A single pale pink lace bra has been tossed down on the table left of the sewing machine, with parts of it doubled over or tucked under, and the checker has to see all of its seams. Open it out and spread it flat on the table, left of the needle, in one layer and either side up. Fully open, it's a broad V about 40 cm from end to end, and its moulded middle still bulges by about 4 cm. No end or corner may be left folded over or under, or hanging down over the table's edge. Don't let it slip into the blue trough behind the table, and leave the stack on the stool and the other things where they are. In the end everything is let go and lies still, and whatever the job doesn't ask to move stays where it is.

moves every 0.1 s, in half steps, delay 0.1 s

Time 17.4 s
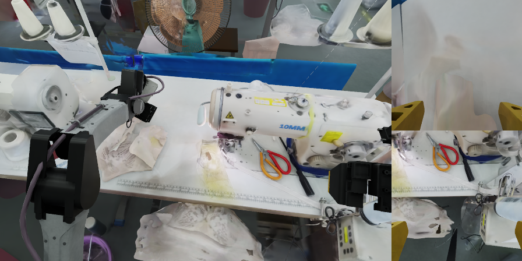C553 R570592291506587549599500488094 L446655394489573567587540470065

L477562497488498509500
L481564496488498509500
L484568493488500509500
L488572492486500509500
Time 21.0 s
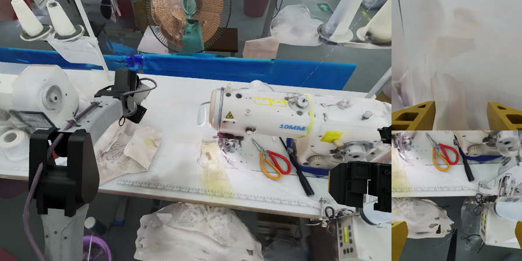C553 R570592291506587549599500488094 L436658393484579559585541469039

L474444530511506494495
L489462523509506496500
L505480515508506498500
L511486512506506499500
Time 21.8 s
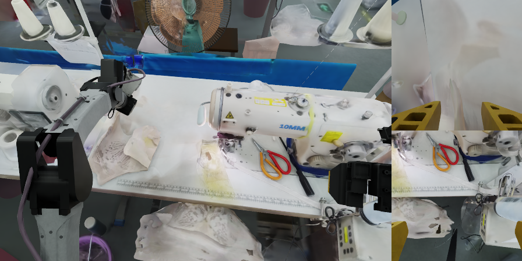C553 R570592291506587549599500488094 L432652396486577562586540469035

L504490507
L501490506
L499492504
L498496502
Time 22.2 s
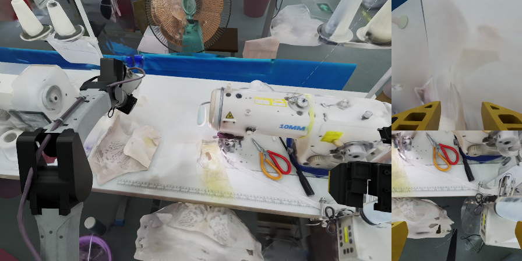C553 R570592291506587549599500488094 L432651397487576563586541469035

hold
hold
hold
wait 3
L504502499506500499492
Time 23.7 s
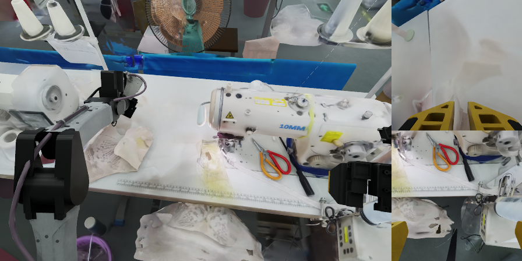C553 R570592291506587549599500488094 L433653399489565575586544474010

L511484483493500477491
L511480485490500463491
L514476491490498453491
L509474496491496447491
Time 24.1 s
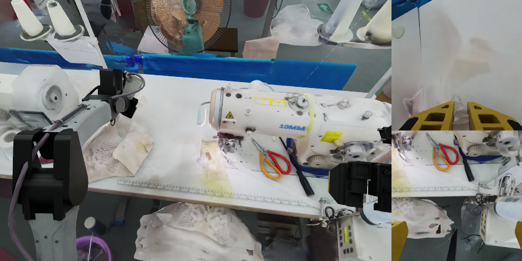C553 R570592291506587549599500488094 L436653397498571571590532471010

L508480498490496443491
L510492498487498441491
L513510495484498442491
L517526492479500441491
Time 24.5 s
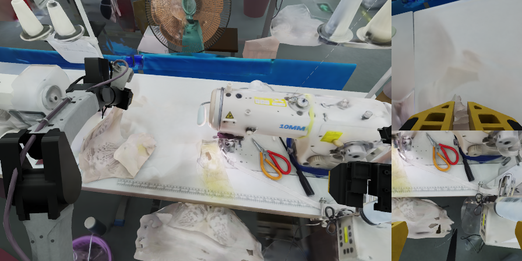C553 R570592291506587549599500488094 L436646398515570569596507472010

L519534492477500441491
L519530492477500441491
L517524492479498441491
L514520491485498456491
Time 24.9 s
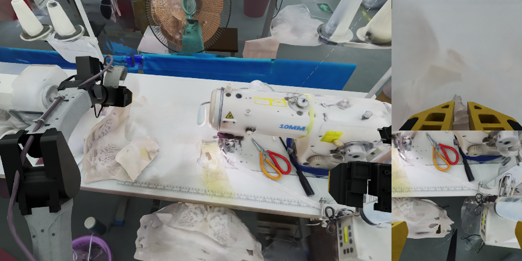C553 R570592291506587549599500488094 L437647398534569564594479473010

L512520489487500470491
L514526489488500480491
L512530491489500486491
L508532490488500490491
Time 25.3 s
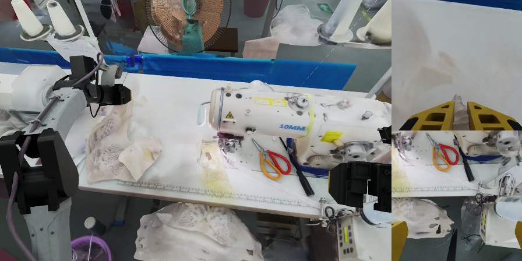C553 R570592291506587549599500488094 L438646398540566563592471473010

L506534491488500492491
L505532493491500494491
L503524493493500495491
L501518494493498497491
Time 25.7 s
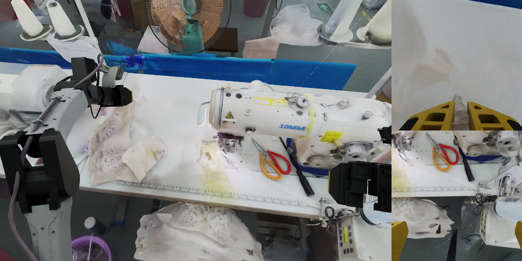C553 R570592291506587549599500488094 L439648398542567561591467473010

L499516496
L499512496
L498508498
L498504498
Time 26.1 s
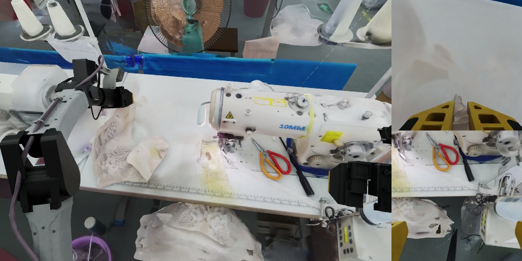C553 R570592291506587549599500488094 L439649397542568560590466475010

hold
hold
hold
hold
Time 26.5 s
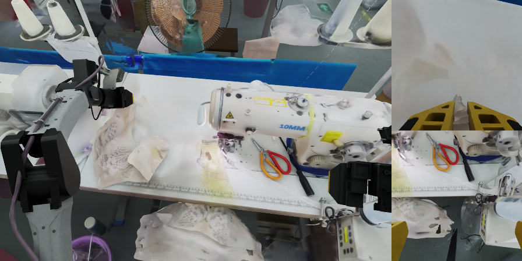C553 R570592291506587549599500488094 L439650397542568560590466475010

hold
hold
hold
hold
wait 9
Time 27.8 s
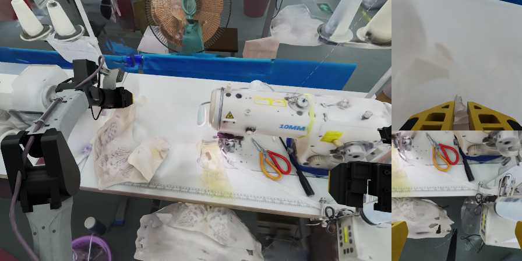C553 R570592291506587549599500488094 L439650397542568560591466475010

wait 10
L500500510506500501491
L498502521511498502491
L495504526513496501504
L493510526513496503500
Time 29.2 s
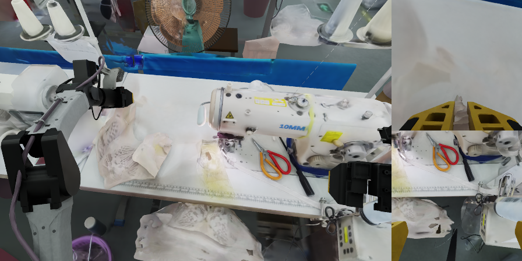C553 R570592291506587549599500488094 L438649400541565564591468474009

L486516519509496504514
L479524515507496505509
L471528510506496507519
L465524508506496507513
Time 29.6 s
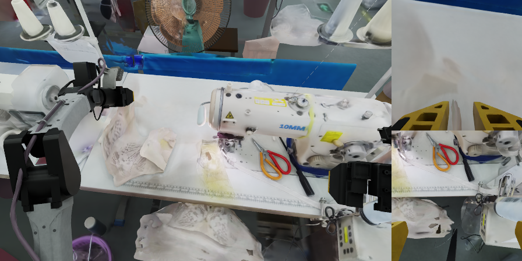C553 R570592291506587549599500488094 L436650402539562568592472473025

L469528507504498509522
L474530503502498508515
L478532503500500508507
L486530501499500506500
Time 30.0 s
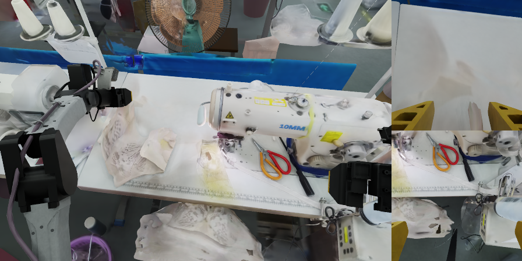C553 R570592291506587549599500488094 L431651403536561571593475473047

L486532503499500506515
L486534503499500506515
L486536503499500506508
L486536501499500506500
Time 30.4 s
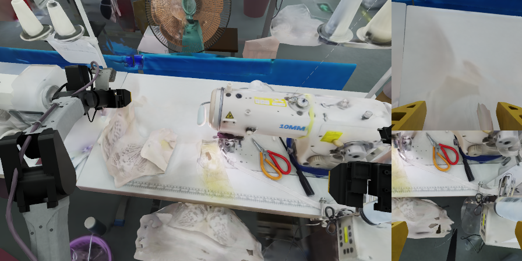C553 R570592291506587549599500488094 L429652404535560572594477473062

L492536500497500505500
L496536499495500505500
L500534498495500505500
L502532500
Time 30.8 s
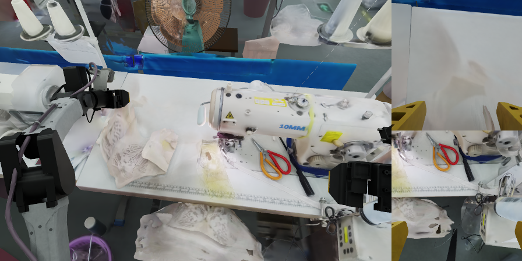C553 R570592291506587549599500488094 L427654404534561572594478474062

L504520499
L504502501
L503492503
L503492503
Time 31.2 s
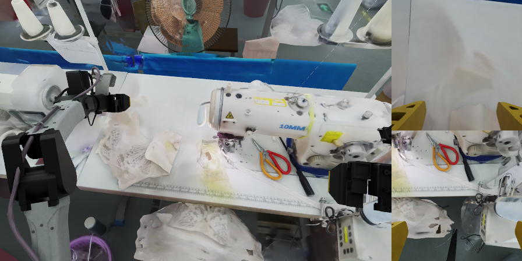C553 R570592291506587549599500488094 L427657403533563571594479474062

L500492502
L503492503
L502492502
L502492502
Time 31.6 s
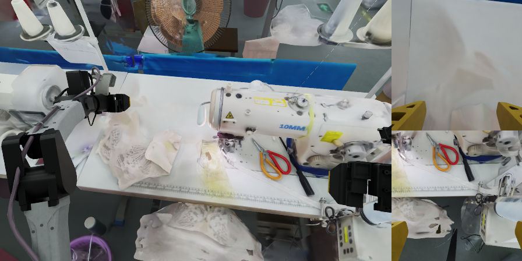C553 R570592291506587549599500488094 L426658403533563571594479474062

L502492502
L502492502
L502492502
L518464478492502491500
L534434456483502485500
L547416443479504480500
L556386445489504478500
L549388459498504480500
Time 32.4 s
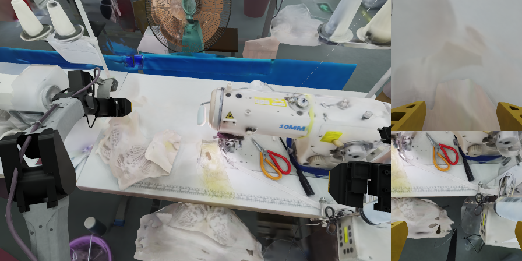C553 R570592291506587549599500488094 L431656394538571559593469478062

L551420452494506481500
L555456439487508478500
L554476437485508479500
L558476435485508479494
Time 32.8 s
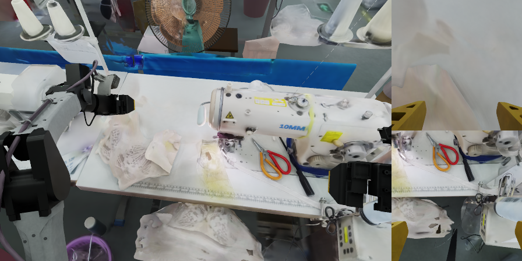C553 R570592291506587549599500488094 L438652386545573552589460478062

L562468434487508478494
L560462436490508480500
L562460436489508478500
L560466436489508478500
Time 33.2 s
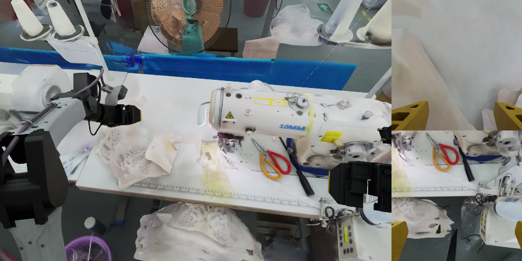C553 R570592291506587549599500488094 L447654375553574543585452479057

L555468439489506478500
L540466457494504483500
L535464464495504485494
L532464469497504484494
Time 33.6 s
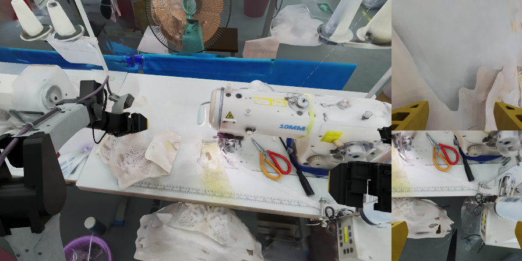C553 R570592291506587549599500488094 L453655367558573536581445481054

L532466469497504484500
L532466469497504486500
L527466474497502488500
L524462479499502488500
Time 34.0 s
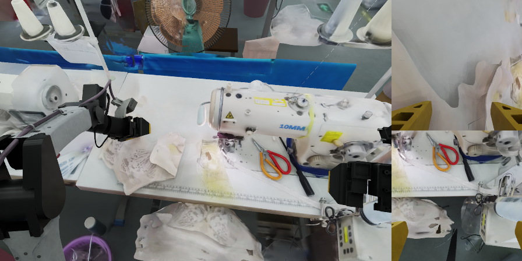C553 R570592291506587549599500488094 L456656363562572532579441481051

L523462481499502488500
L523464481499502488500
L523466481500502490500
L521466481500502490500
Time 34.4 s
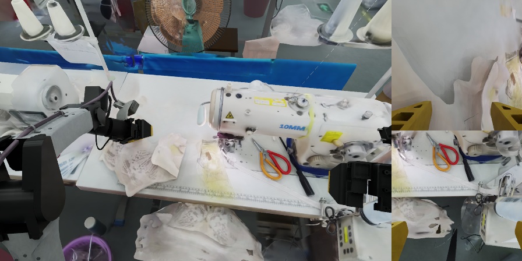C553 R570592291506587549599500488094 L458656361564571530577439482051

L516464486500500492500
L512464491502500491500
L511464494503500493500
L511464494503500493500
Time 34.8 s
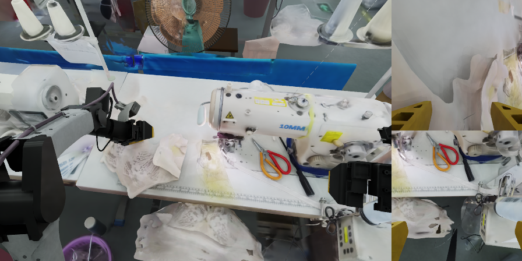C553 R570592291506587549599500488094 L459656360564571529577438483051

L509464494503500493500
L509464494503500493500
L507468496503500493500
L505480497
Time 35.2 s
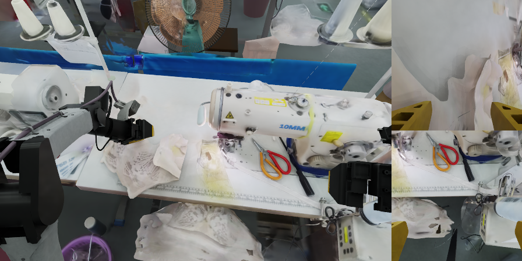C553 R570592291506587549599500488094 L460652360565569530575437482051

L503496497
L502504498
L500504498
hold
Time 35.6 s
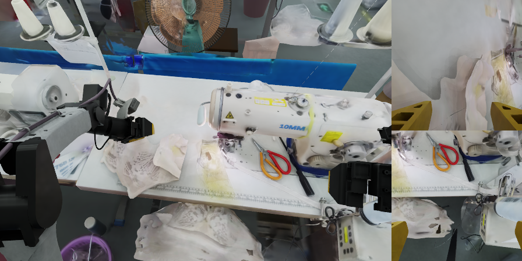C553 R570592291506587549599500488094 L460651359567568530574436482051

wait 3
L516510501510492508500
L535518499522484516500
L548522496525476521500
L546518494521470524500
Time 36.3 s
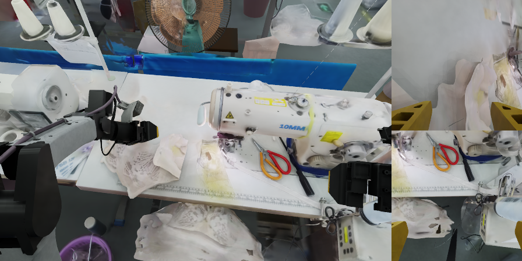C553 R570592291506587549599500488094 L465653359564567538577440477051

L533524501519466523500
L522530508517464523500
L508532517510470518500
L499530525503476514500
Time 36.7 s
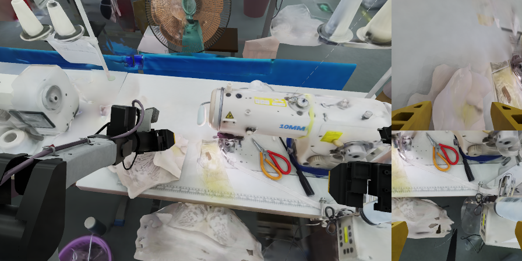C553 R570592291506587549599500488094 L476657357552566554585452478051

L495526534502482508500
L497530533499486506495
L499534533499490506500
L503530532501492506500
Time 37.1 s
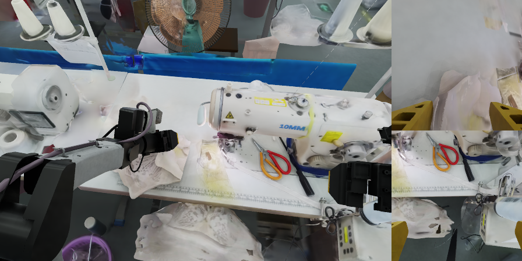C553 R570592291506587549599500488094 L476659359548567556587453482047

L505526534501494504500
L505526532501494504500
L502526530501494504500
L503526526501494504500
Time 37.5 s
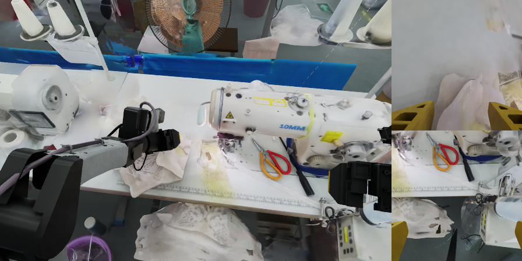C553 R570592291506587549599500488094 L478659361548567557587453482047

L505524523501494504500
L503522522499494504500
L500522520499494504500
L496522519499494504500
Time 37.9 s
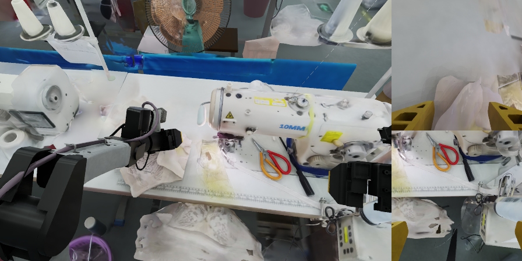C553 R570592291506587549599500488094 L479660362548566557587453482047

L494522518499494504500
L494522518499496504500
L496522517499496504500
L495518513499496504500
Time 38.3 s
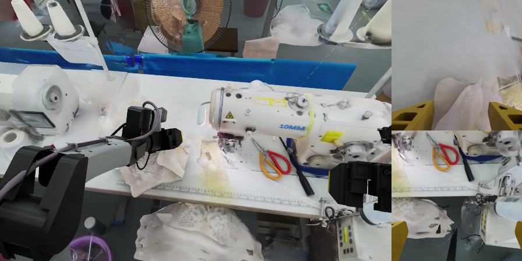C553 R570592291506587549599500488094 L479660363548566557587453482047

L495514507
L495510505
L495510503
L494510499
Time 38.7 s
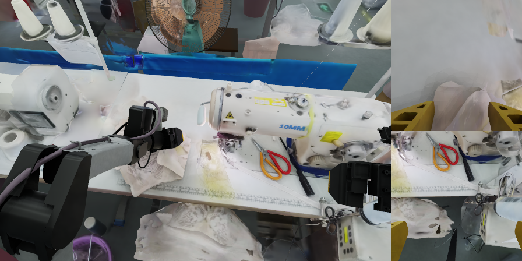C553 R570592291506587549599500488094 L479661364546567558587454483047

L496508499
L495508497
L497508497
L497508497
L497508497
L497508497
L499506496
L499506496
L499506496
L499506496
L499506496
L499506496
L500506498
L505502495
L511500494
L514496491498502500505
L520492490498502500505
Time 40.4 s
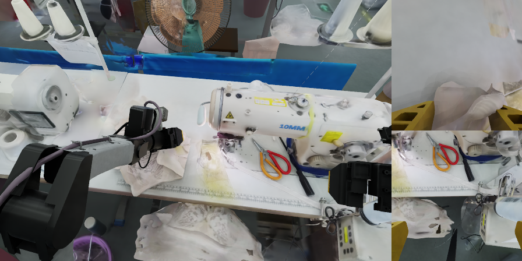C553 R570592291506587549599500488094 L479661365545567559588455483048

L524484489
L526476488
L528464488499504494496
L532450487498504492500
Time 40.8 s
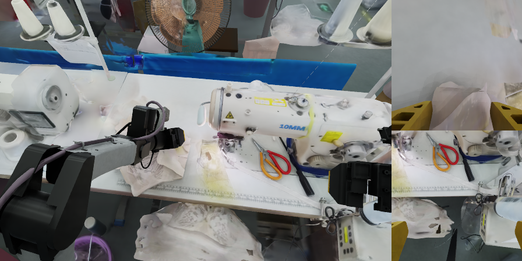C553 R570592291506587549599500488094 L480662364543569559589458484049

L538438488499506486489
L543424491502504481491
L548414496503504477486
L555404499507506476489
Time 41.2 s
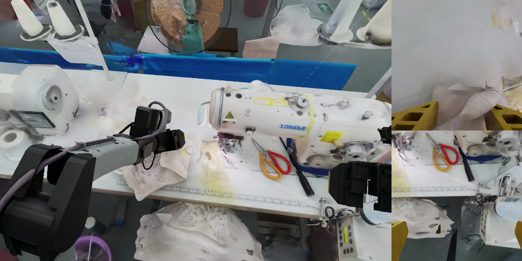C553 R570592291506587549599500488094 L482662362543571555589455488034

L549404502510508479494
L538410506513508483500
L531410510515508485500
L527410513516508486500
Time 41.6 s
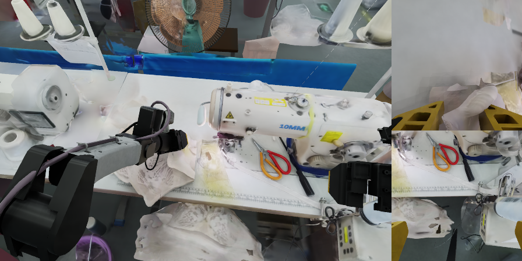C553 R570592291506587549599500488094 L485662360546571553587452490029

L527410513518508488500
L525410513518508488500
L523416513518506488500
L517430513514504491500
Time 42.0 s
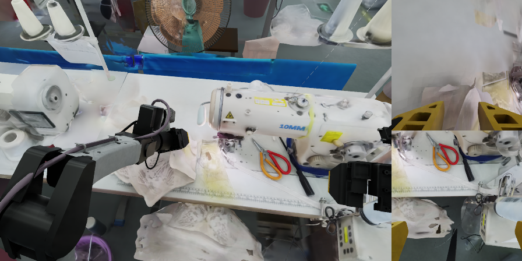C553 R570592291506587549599500488094 L487656361549568554585449487029

L508458509509502496500
L503486503
hold
L498506498
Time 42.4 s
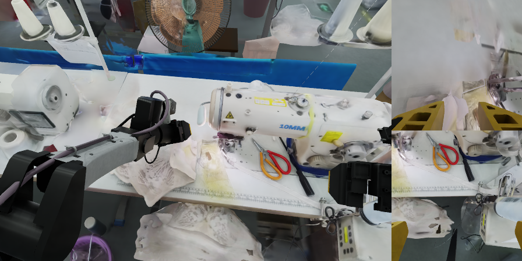C553 R570592291506587549599500488094 L489650362552564557584448483029

L498506498
L498506500
L498506498
L498506500
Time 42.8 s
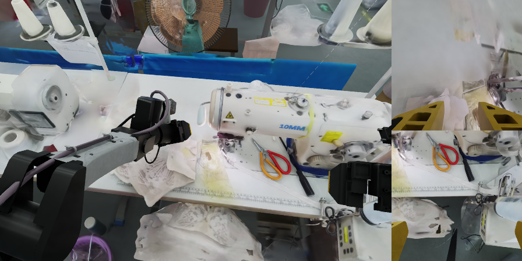C553 R570592291506587549599500488094 L489650362552564557584448483029

L498506500
L498506498
L498506498
L498506498
L483504477486498503500
L468502456473496506500
L460494445467496507500
L459476453474496503500
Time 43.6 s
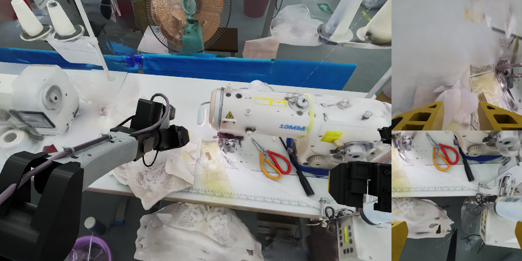C553 R570592291506587549599500488094 L487654355549574547586449491029

L469468480488498501500
L476476485489504498505
L479486480487510499505
L480490476487514499500
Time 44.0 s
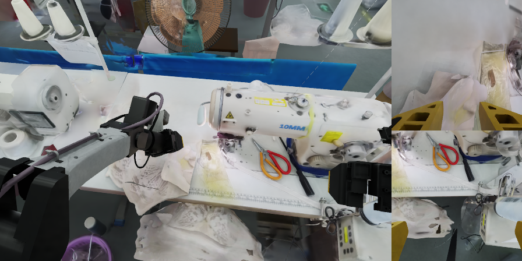C553 R570592291506587549599500488094 L481654347546582535587451499033

L488486490495512497500
L491484496497510497505
L492488493497510497505
L490494490495508497500
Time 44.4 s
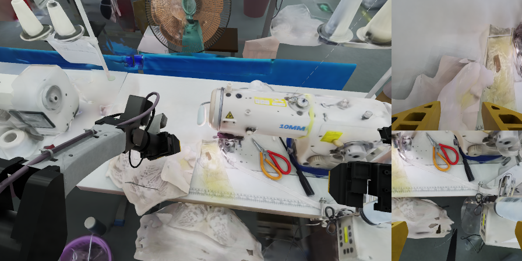C553 R570592291506587549599500488094 L480654344547584528587452498037

L488496490493508497500
L490498490493508497500
L491498494495508497500
L491500494493508497500
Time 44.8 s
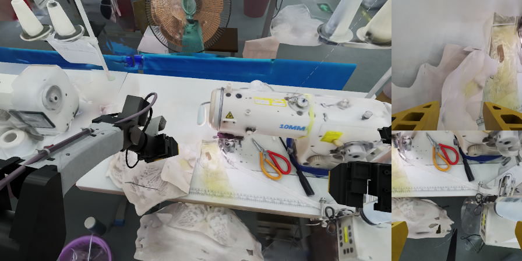C553 R570592291506587549599500488094 L478654341548585523588452497037

L491500498496506499500
L495500505
L497504505
L497504503
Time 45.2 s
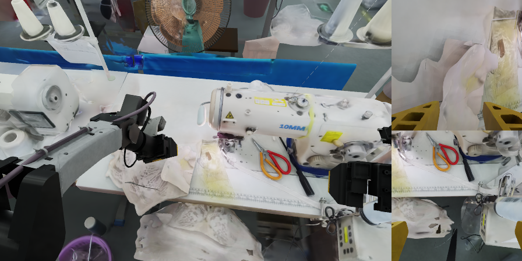C553 R570592291506587549599500488094 L478654341548585521588452496037

L497506503
L497506503
L497506503
L496508501
L498510498
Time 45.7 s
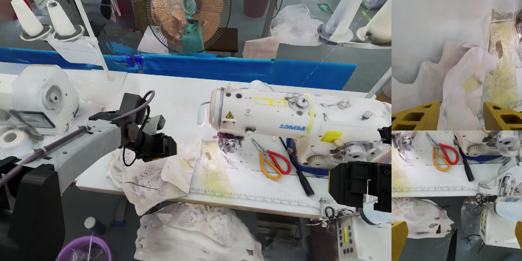C553 R570592291506587549599500488094 L477653341548585521587451495037

L500508500
hold
hold
hold
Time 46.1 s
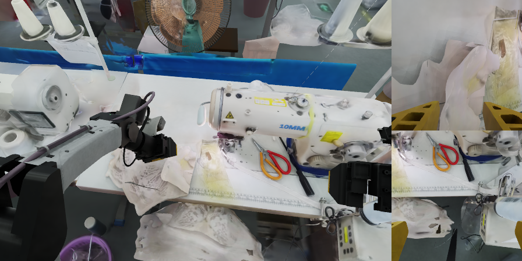C553 R570592291506587549599500488094 L477654341549585520587451496037

hold
L481504490503504514500
L463506481506508529500
L446508475511510543500
L437506473517512550500
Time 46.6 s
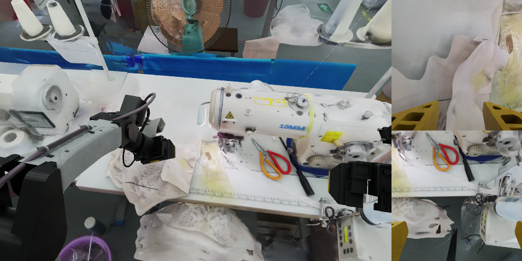C553 R570592291506587549599500488094 L474656340542589519591459493037

L434502467517514552505
L429498466518514554505
L436502467518514554500
L442508467515512552500
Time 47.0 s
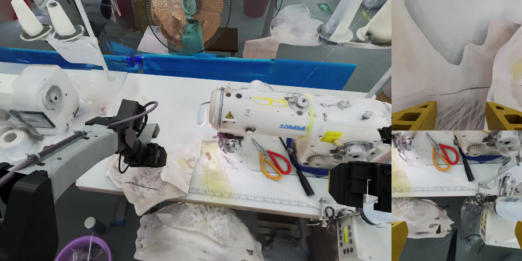C553 R570592291506587549599500488094 L466658336525594522597478486042

L458520476514508544500
L468528484512504538500
L473530489509502531500
L477532489506500527500
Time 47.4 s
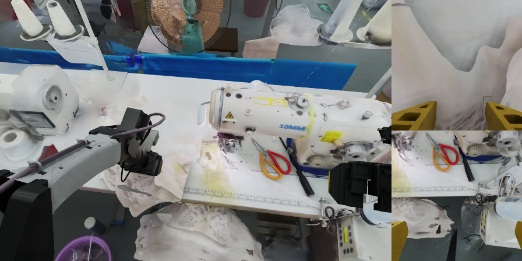C553 R570592291506587549599500488094 L461662335507596528598498480042

L475526499502502520500
L475522509499504516500
L472520524499508513500
L468518542500512510500
